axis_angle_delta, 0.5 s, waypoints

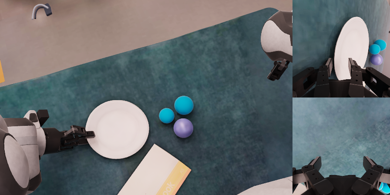R 339 -479 203, 0 0 -100, -64 77 0, 84. L 398 104 33, -1 -77 -64, 0 -64 77, 34. Camera 41 44 988, 40 -16 -90, -37 -93 0

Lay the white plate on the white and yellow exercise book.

right position: 0.0 0.0 0.0
left position: 0.0 -1.2 -0.3; rotation: 0.17 -0.91 0.37 0.2; gripper: 3.0
